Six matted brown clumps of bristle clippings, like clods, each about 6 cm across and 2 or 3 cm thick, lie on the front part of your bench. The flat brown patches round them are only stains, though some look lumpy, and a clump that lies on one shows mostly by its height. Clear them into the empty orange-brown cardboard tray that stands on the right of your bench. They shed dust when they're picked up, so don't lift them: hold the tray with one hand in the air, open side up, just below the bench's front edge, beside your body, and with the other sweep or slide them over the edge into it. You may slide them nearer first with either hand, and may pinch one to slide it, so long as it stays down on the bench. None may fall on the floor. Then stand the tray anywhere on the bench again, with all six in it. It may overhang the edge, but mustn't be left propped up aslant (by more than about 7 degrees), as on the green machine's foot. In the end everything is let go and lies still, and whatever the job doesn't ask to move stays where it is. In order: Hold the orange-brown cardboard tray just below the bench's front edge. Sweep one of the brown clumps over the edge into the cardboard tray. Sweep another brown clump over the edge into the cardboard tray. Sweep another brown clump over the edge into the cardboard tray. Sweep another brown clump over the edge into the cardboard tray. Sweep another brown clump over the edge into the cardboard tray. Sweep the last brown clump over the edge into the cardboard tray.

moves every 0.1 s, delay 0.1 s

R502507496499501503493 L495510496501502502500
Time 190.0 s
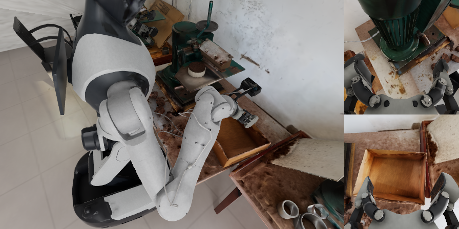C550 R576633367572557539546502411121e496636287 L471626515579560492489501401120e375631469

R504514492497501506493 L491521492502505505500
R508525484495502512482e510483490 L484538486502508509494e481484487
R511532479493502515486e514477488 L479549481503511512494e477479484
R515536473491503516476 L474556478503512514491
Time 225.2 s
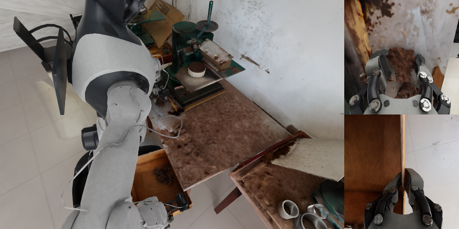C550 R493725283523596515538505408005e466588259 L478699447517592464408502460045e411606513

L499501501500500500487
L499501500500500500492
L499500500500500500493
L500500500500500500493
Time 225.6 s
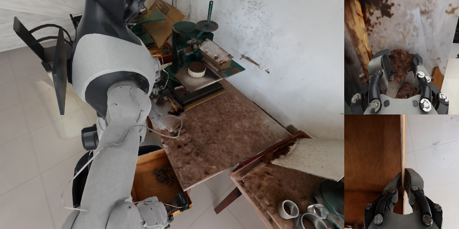C550 R493725283523596515538505408005e466588259 L477700447517592465408501460039e412608513

L500500500500500500493
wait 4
L504499488
L507499476
L512497458499502500490
L514498450499503500490
L516497445498503499494
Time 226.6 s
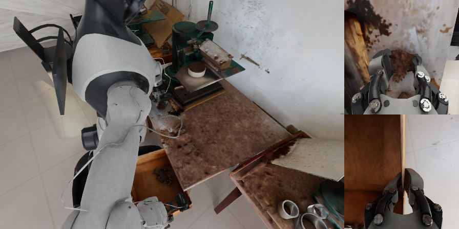C550 R493725283523596515538505408005e466588259 L481700433516592465408501461036e417619508

L516498448499502499495
L517499448499502499495e521545464
L516499448500502500495e521543460
L515499448499502500504
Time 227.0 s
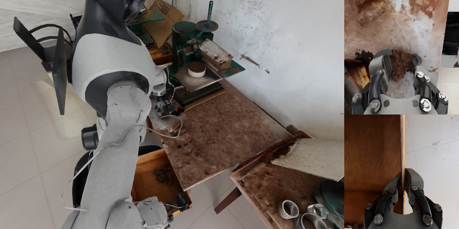C550 R493725283523596515538505408005e466588259 L487700412515592465407501464035e427636496

L516499448
L517500450500504500500
L517499449500507500500
L518499450500510499500
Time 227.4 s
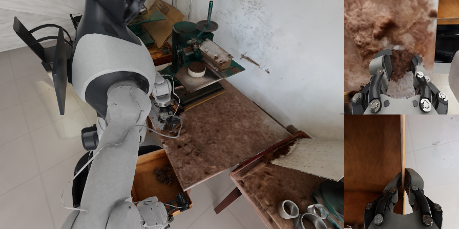C550 R493725283523596515538505408005e466588259 L493700391513592463405501469035e439646479

L518499450500513499500
L519500451500514500500
L520500452500513500500
L518500455500511500490
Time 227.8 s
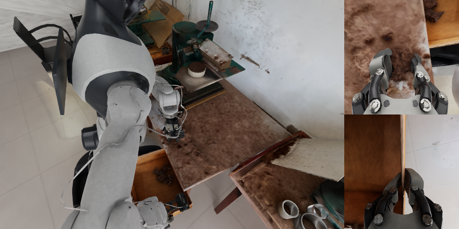C550 R493725283523596515538505408005e466588259 L499700373506592461401501486035e452648464

L516499456500510499490
L511500457501511499504
L507500457501511500500
L493500464498516500500
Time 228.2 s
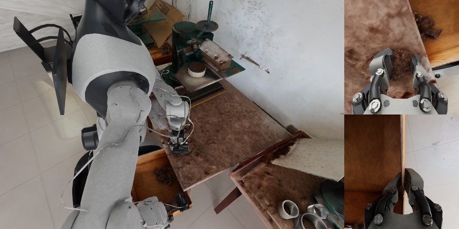C550 R493725283523596515538505408005e466588259 L504700355500592461400501502034e463646449

L480499471496522501500
L472500479496522501500
L470499482496521500500
L470500487493514502522e510493506
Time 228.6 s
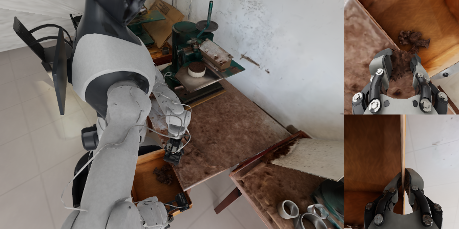C550 R493725283523596515538505408005e466588259 L494700342485589457406501535034e468642442

L473498489490507504522e507496514
L477500495491506503538
L476498493490505504526
L485499496494503503515
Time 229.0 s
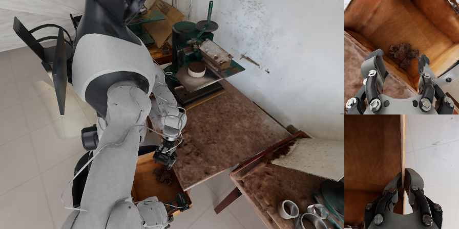C550 R493725283523596515538505408005e466588259 L485699338477582448409501542069e469642444

L495500500e505496504
Le507495502
L502500501
hold
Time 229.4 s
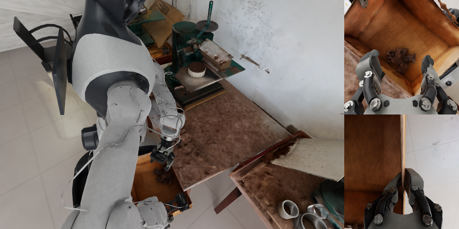C550 R493725283523596515538505408005e466588259 L482699337474580445410501544077e469642446

hold
L504488506500495500500
L507478513500491500500
L514480523501483499500
L519486531503475499500
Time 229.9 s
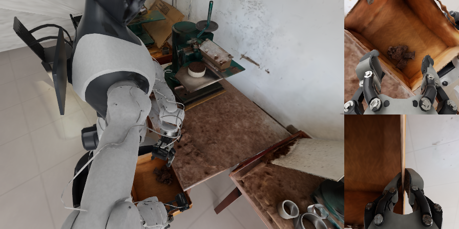C550 R493725283523596515538505408005e466588259 L486694343483581443405501530077e466643453

L520492536503472501500
L520493535503472501500
L519496537504471500500
L515495537504471500500
